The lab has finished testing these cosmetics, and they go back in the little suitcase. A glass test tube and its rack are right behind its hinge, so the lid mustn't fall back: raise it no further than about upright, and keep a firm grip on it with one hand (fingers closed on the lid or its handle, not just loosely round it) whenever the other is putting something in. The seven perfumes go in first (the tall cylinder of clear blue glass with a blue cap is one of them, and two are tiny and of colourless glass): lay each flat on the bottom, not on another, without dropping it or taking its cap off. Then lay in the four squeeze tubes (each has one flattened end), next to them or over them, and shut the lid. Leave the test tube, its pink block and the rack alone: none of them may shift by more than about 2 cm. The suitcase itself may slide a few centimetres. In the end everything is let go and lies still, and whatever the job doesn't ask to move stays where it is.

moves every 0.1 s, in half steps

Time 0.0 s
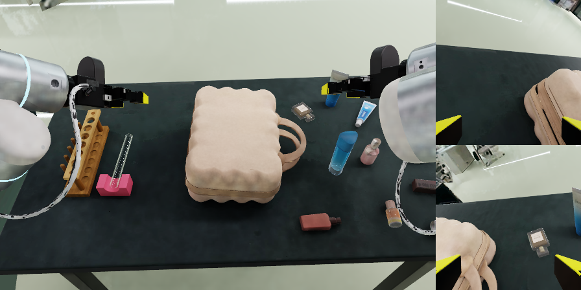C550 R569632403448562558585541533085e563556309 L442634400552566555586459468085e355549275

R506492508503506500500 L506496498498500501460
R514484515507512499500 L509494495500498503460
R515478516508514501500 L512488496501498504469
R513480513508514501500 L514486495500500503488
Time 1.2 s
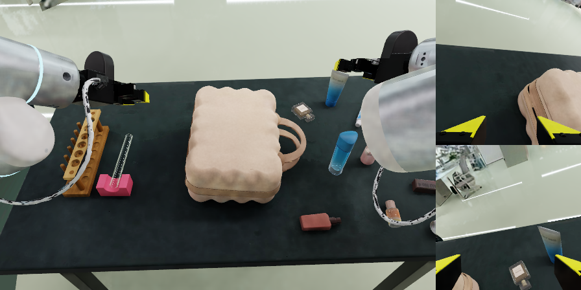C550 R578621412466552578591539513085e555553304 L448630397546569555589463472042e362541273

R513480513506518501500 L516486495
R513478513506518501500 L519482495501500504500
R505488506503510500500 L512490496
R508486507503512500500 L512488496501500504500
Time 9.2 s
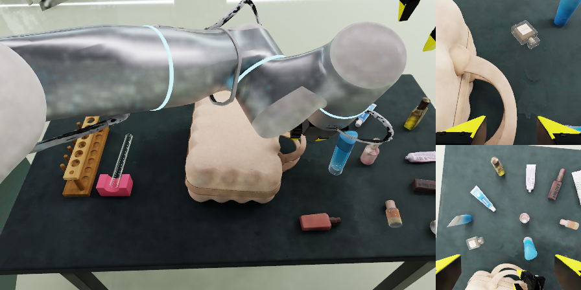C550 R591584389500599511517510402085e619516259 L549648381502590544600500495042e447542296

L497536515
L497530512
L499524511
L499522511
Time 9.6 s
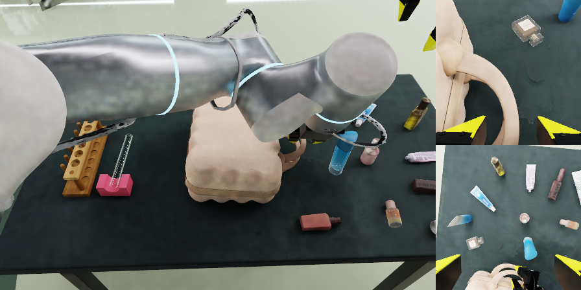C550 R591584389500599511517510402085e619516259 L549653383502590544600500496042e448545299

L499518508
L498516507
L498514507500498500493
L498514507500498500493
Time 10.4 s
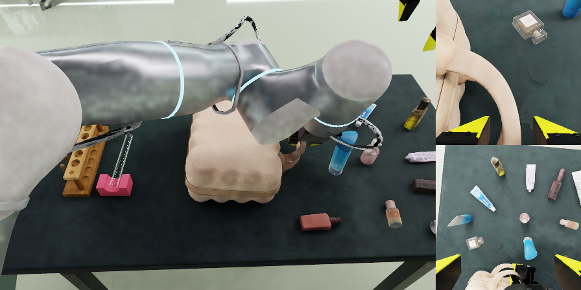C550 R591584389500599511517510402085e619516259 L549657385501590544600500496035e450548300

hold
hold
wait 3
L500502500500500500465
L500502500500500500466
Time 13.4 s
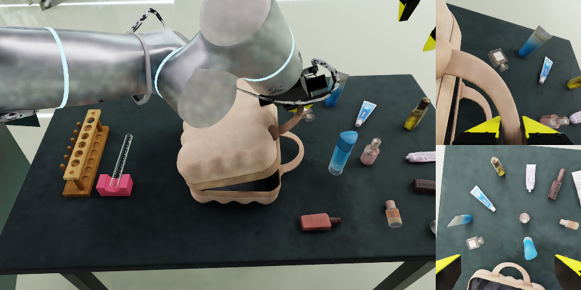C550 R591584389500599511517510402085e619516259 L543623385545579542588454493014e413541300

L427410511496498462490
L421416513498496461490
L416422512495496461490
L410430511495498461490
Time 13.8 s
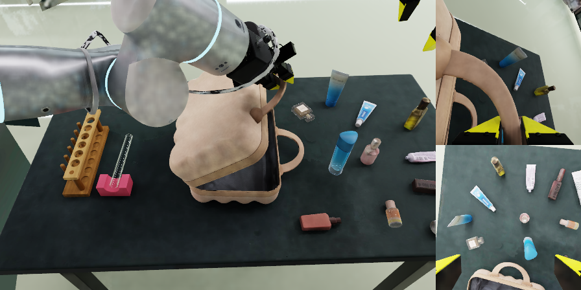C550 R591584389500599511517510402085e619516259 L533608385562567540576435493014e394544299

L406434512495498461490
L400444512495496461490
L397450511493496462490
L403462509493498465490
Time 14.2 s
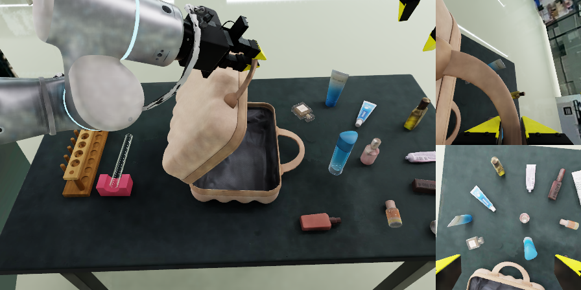C550 R591584389500599511517510402085e619516259 L516593386579547538554416493014e371557296

L409470510494498469490
L423482509495496474490
L422484510495496474490
L421486508494498472490
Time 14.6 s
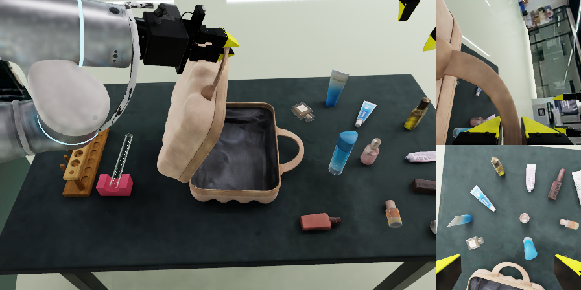C550 R591584389500599511517510402085e619516259 L503587387587533538537407494014e356571293

L425490508495498474490
L423492509495498474490
L423494509495498474490
L426496509495498474490
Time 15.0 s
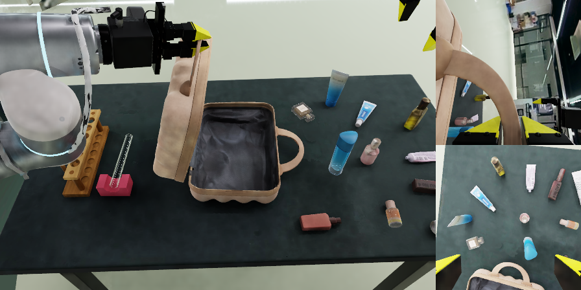C550 R591584389500599511517510402085e619516259 L492583387591520537523403495014e346585290

L451500508497498482490
L458504507496500485490
L462502504497500487490
L462504507496498488490
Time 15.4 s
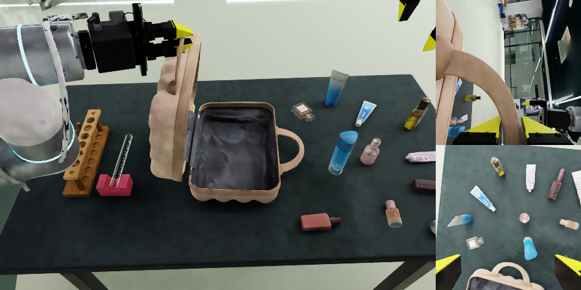C550 R591584389500599511517510402085e619516259 L484582388592511537513401496014e341598287

L468504505497500490490
L475504504498500491490
L478504504497500492490
L482504503498500494490
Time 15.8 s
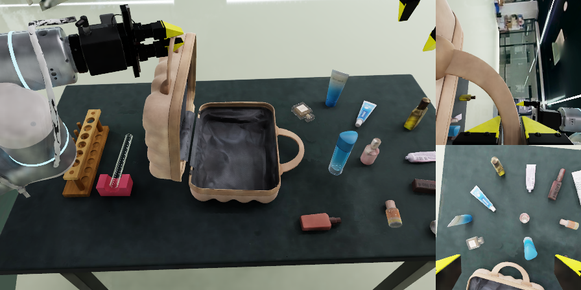C550 R591584389500599511517510402085e619516259 L479581388593505536507400497014e339604285

L484504502498498494490
L485504504
L487504503498500494490
L487504503
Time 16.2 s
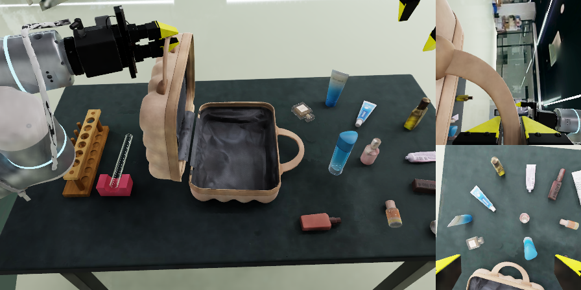C550 R591584389500599511517510402085e619516259 L477581388593503537504400497014e338607284

L491504502
L497504502
L498504501
L498504501
L498502501
hold
L498504501
hold
L498500501
L498498501
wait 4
R506514501497502500500e498500504
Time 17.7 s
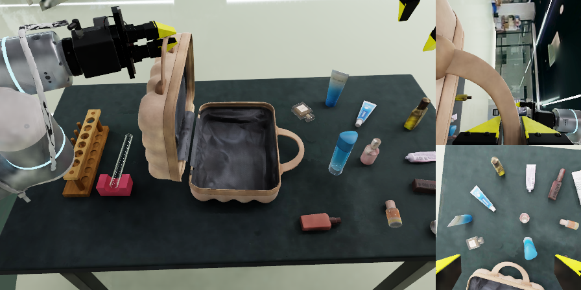C550 R591584389500599511517510402085e619516259 L476581388593502537503400498014e338609283

R524554504497506500500e496502508
R549610505494512499500e497502512
R577670488489516499500e498504520
R601710467486522498500e497506522
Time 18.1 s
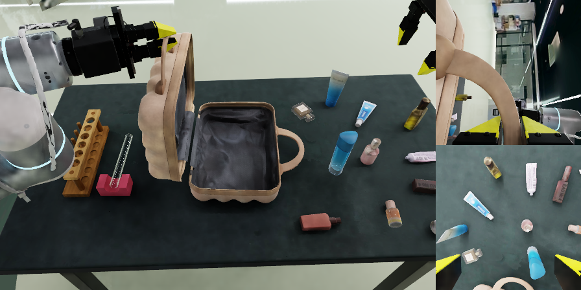C550 R599604391500599510510510401085e618517262 L476581388593502537503400498014e338609283

R616730441486526498500e498508524
R623734410484528499500e500508526
R617724384484528499500e500508526
R608696371484526499500e500508523
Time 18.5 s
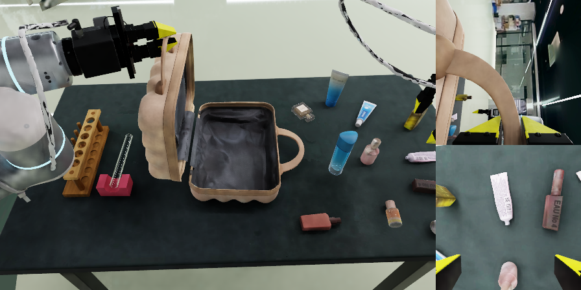C550 R618640381500600507495507400085e618518266 L476581388593502537503400498014e338609283

R588660369486524501500e500508520
R564618390490520500500e499506516
R540572424492512499500e499504511
R518534461494504499500e499502506
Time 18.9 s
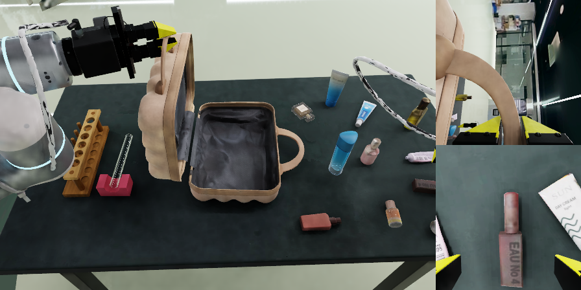C550 R630664361500600500482500402085e619519268 L476581388593502537503400498014e338609283

R507510489
R503502498
hold
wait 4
R498512501500500500465
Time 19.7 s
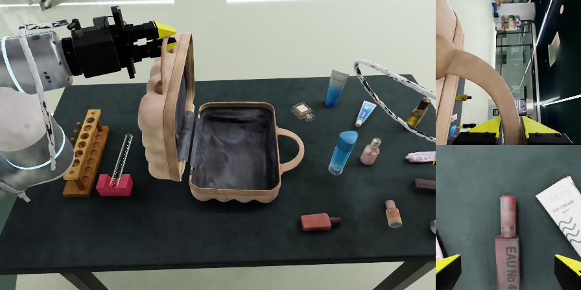C550 R631665360500600500482500402079e619520269 L476581388593502537503400498014e338609283

R497524500500500500465
R496532498498500501477
R495534496498502501495
R496526498
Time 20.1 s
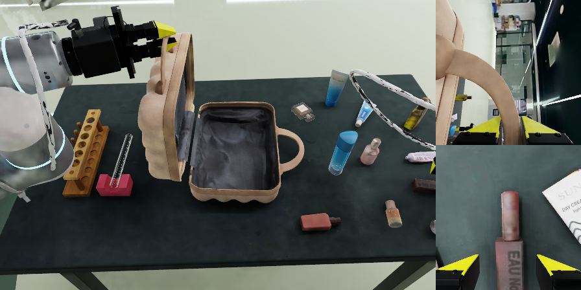C550 R631669361500600501481501402050e619522272 L476581388593502537503400498014e338609283

R498528497
R499530498
R499526496
R499514496497500500460
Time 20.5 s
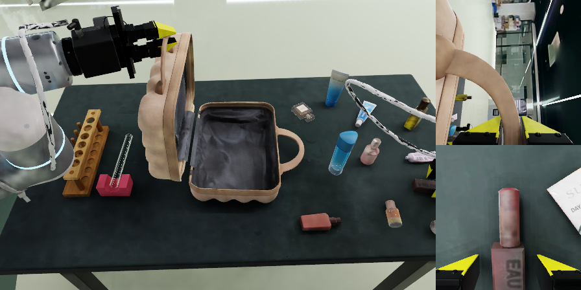C550 R630674360500600500482500402044e620524275 L476581388593502537503400498014e338609283

R499506498500500500460
R498500501500500500464
R500500500500500500474
R498500501500500500474
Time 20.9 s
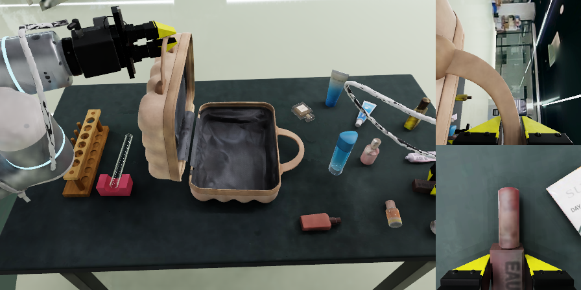C550 R630675360500600500482500402028e620523275 L476581388593502537503400498014e338609283

R498500501500500500474
R498472501
R500444500
R474420522503484498490
R447410539506468495490
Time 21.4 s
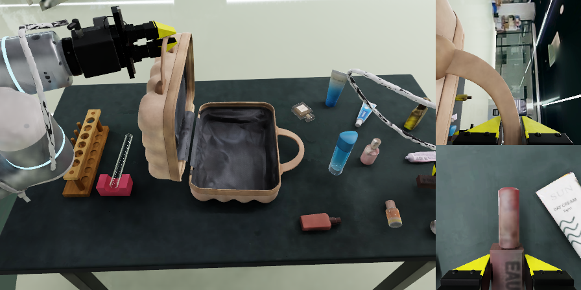C550 R628666360502600498489498401028e618520270 L476581388593502537503400498014e338609283

R425412550506462495490
R418418551506460495490
R415422553506460495490
R414424552505460496490
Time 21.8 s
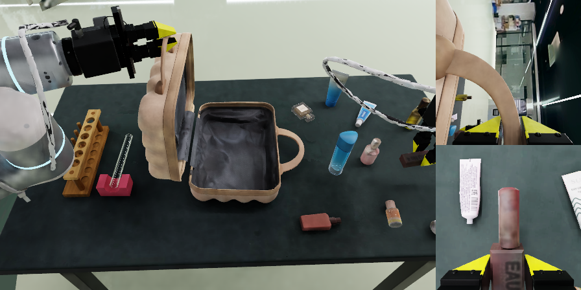C550 R614652368506600501516500401028e616517265 L476581388593502537503400498014e338609283

R412426553505460496490
R412426556506460495490
R412428553505460494490
R412430550504460495490
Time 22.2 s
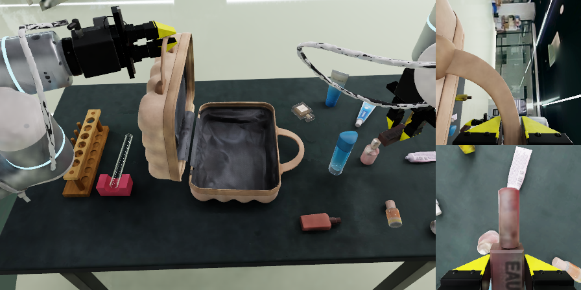C550 R598638376509600504543500410028e613517265 L476581388593502537503400498014e338609283

R412432550504462495490
R412432553506462495490
R443458534505476496490
R474482515503494500490
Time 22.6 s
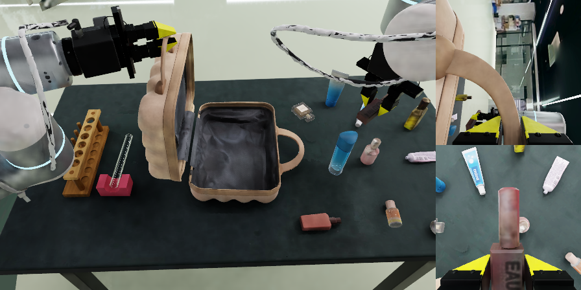C550 R585628384510599509560501420028e609517267 L476581388593502537503400498014e338609283

hold
hold
hold
hold
R488500507499494498490e489502506
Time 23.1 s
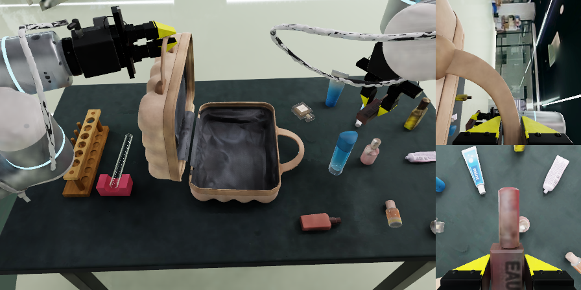C550 R585628384510599508560500420028e607518268 L476581388593502537503400498014e338609283

R452502527501480494490e458506525
R396514548502460493490e421516548
R335538555499442493490e386532571
R286576547494432492490e367552590
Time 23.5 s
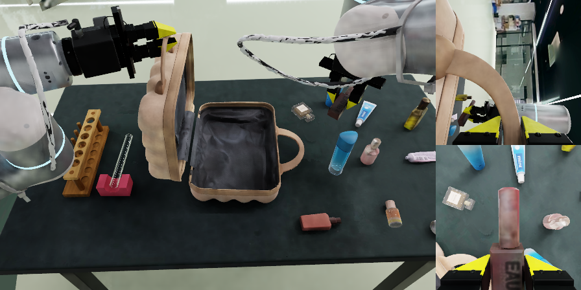C550 R569630391510599511578499438028e597520275 L476581388593502537503400498014e338609283

R254618526488428497490e360574601
R245650495482428503490e369592599
R270660468481436508490e386598588
R313644455482448509490e414588569
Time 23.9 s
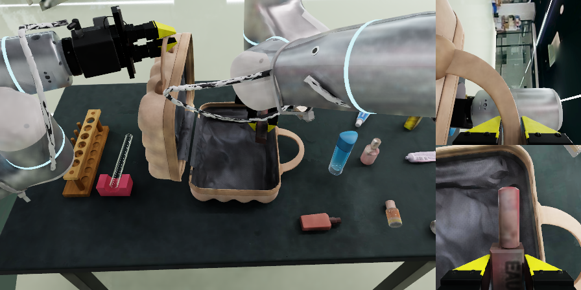C550 R524653393503600506598498482028e574535292 L476581388593502537503400498014e338609283

R379600462486468505490e446562544
R444548480492488503490e474532522
R482514496
R497500502
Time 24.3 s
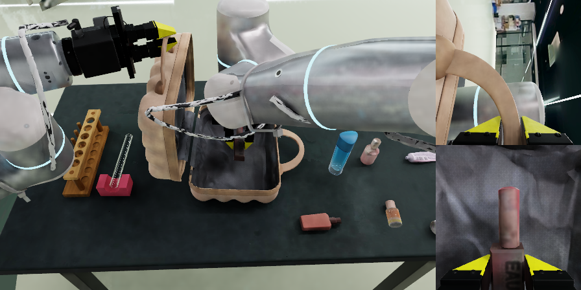C550 R509665388500600500600500496028e567542298 L476581388593502537503400498014e338609283

hold
hold
hold
R499512498
R500524500
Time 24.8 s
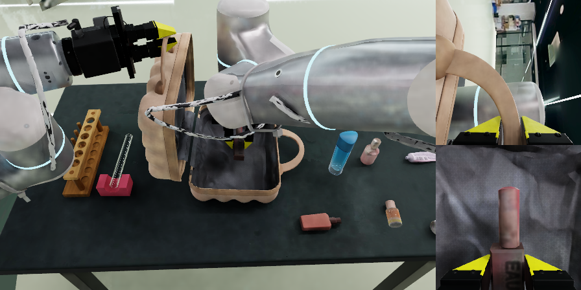C550 R509665388500600500600500496028e567543298 L476581388593502537503400498014e338609283

R500534500
R502530496
R502526496
R500526497
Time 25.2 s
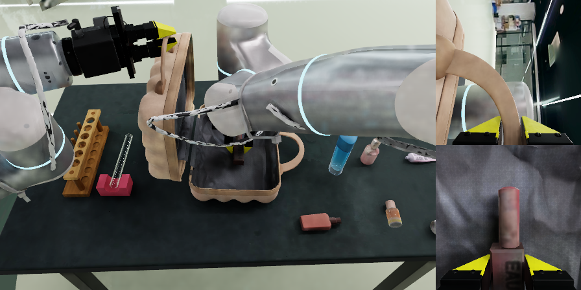C550 R509671388500600500600500496028e565545299 L476581388593502537503400498014e338609283

R500520500500500500514
R503512498499500498506
R502504499
hold
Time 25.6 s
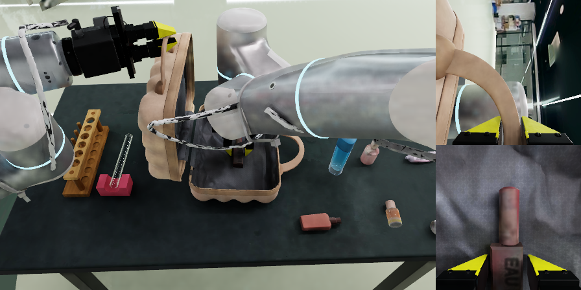C550 R509673388500600500600500496034e565545300 L476581388593502537503400498014e338609283

hold
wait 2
R500472500
R500444500
R517416525509492505500
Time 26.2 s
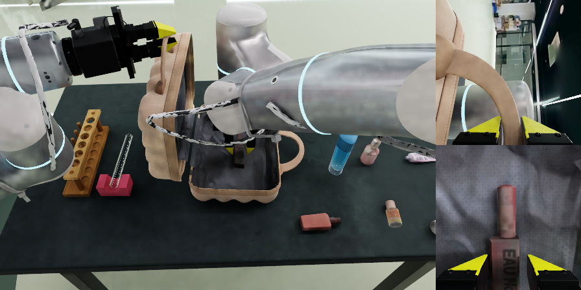C550 R510668388501600499600499498034e567543299 L476581388593502537503400498014e338609283

R536402546517484512500
R563408555518484514500
R574418556517484512500
R578426558516486511532
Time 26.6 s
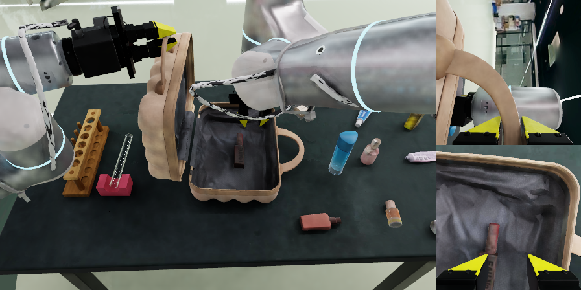C550 R520651398492599511599507512039e579537295 L476581388593502537503400498014e338609283

R579430560516486511532
R581432562517484512520
R581432562517484512500
R553458535509494508500
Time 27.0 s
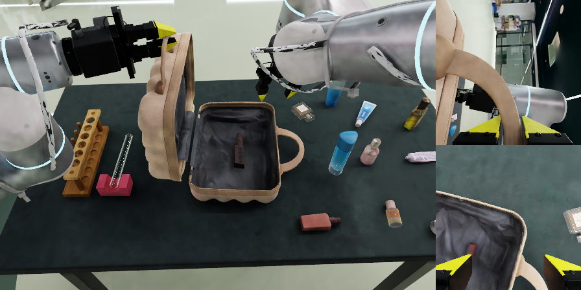C550 R532640409484597520596510525065e591534294 L476581388593502537503400498014e338609283

R521484514
hold
R496498498
hold
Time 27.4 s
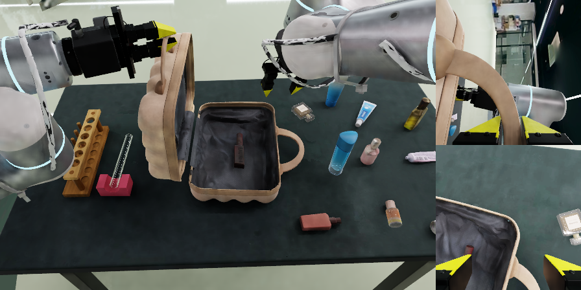C550 R535638411483596521596512525065e594534294 L476581388593502537503400498014e338609283

hold
R504508505501498502500e500502503
R520530522507492502500e501510512
R545562541515486503500e503522523
R575594548518484501500e503530533
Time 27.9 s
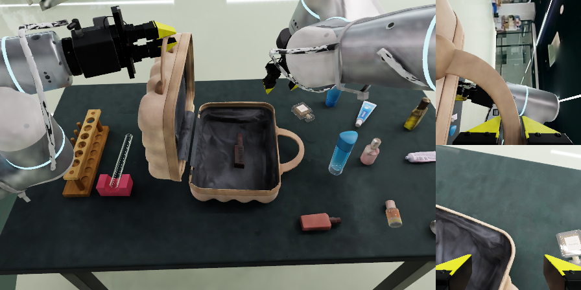C550 R538642418477593529593512535065e594536297 L476581388593502537503400498014e338609283

R601614546519484498500e504538538
R611612543520484497500e505540539
R610602531521488494500e505538536
R596584519517492492500e505532529
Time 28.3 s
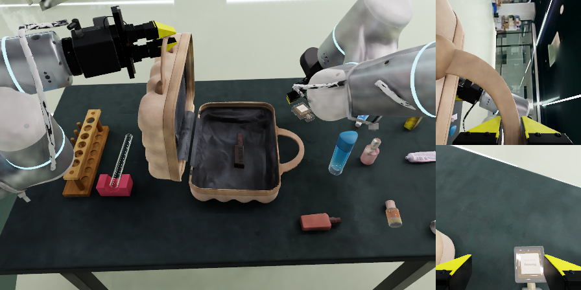C550 R556659427474587542588503548065e595543303 L476581388593502537503400498014e338609283

R566560504508494494500e502522519
R533530500e502510509
R510508500
hold
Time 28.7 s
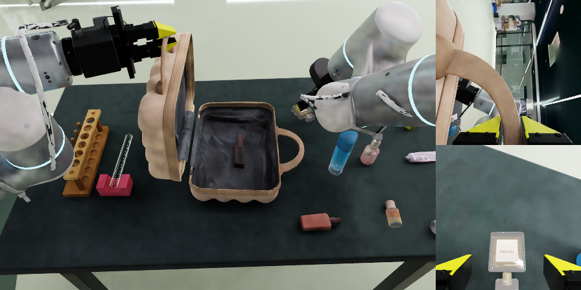C550 R563665427475587543587501549065e596545305 L476581388593502537503400498014e338609283

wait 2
R496510505
R493522511
R491530512
R490532510
